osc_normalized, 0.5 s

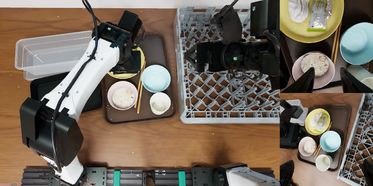R 327 -128 327, 47 45 -76, 32 -89 -33, 91. L 366 74 153, 15 -11 -98, -1 -99 11, 35. Camera 62 33 786, 32 0 -95, 0 -100 0

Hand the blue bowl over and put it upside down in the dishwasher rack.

[-0.001, -0.002, -0.002, 0.003, 0.004, -0.007, -1.00, 0.016, -0.063, -0.197, -0.010, 0.169, -0.035, 0.25]
